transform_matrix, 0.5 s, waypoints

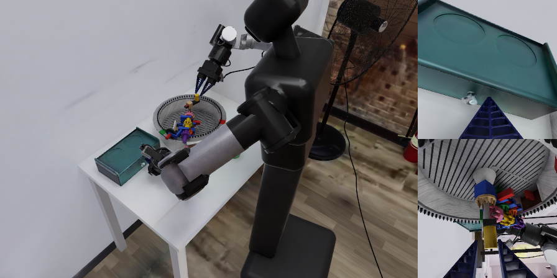R 407 -183 194, 17 68 -71, -96 27 2, 28. L 480 163 49, 89 -15 -42, 1 -94 35, 0. Camera -151 858 1044, 31 -65 -70, -90 -44 1
right matrix: -0.204 -0.963 0.173 0.407 -0.684 0.267 0.678 -0.183 -0.700 0.020 -0.714 0.194; gripper: 0.028
left matrix: 0.450 0.007 0.893 0.480 0.315 -0.937 -0.152 0.163 0.835 0.350 -0.424 0.049; gripper: 0.000

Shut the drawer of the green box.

right matrix: -0.186 -0.966 0.180 0.400 -0.673 0.259 0.692 -0.180 -0.715 0.008 -0.699 0.205; gripper: 0.033
left matrix: 0.449 0.006 0.893 0.479 0.317 -0.936 -0.153 0.161 0.835 0.352 -0.423 0.052
